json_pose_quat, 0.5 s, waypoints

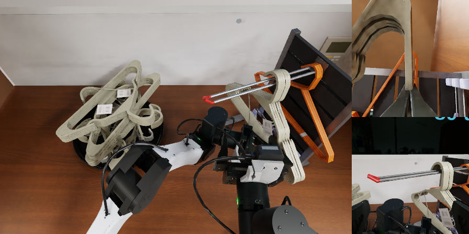R 244 -152 364, 99 -6 14, -6 -100 0, 95. L 327 -272 177, -28 -96 -2, -9 5 -100, 4. Camera -7 -7 779, 60 2 -80, 1 -100 -1
{"right": {"position": [0.244, -0.152, 0.364], "rotation": [0.023, 0.657, -0.022, 0.753], "gripper": 0.095}, "left": {"position": [0.327, -0.272, 0.177], "rotation": [0.132, -0.068, -0.711, 0.687], "gripper": 0.004}}

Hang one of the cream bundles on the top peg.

{"right": {"position": [0.244, -0.151, 0.365], "rotation": [0.026, 0.657, -0.020, 0.753]}, "left": {"position": [0.348, -0.315, 0.169], "rotation": [0.108, -0.065, -0.707, 0.696], "gripper": 0.000}}
